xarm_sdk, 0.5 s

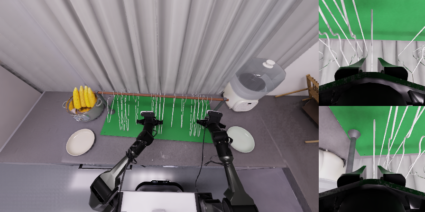R 460 -327 208, 73 -18 -66, 22 98 -2, 20. L 489 50 197, 84 -4 -55, 4 100 -2, 21. Camera 150 -9 865, 53 0 -85, 0 -100 0
right.set_servo_cartesian([459.9, -326.5, 208.0, -178.4, 48.6, 168.5])
right.set_gripper_position(203)
left.set_servo_cartesian([488.8, 49.7, 196.6, -178.4, 56.8, 179.1])
left.set_gripper_position(207)

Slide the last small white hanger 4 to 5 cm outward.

right.set_servo_cartesian([463.0, -321.8, 201.9, -179.9, 48.1, 167.9])
right.set_gripper_position(208)
left.set_servo_cartesian([489.7, 50.9, 199.3, -179.7, 57.3, 178.1])
left.set_gripper_position(211)
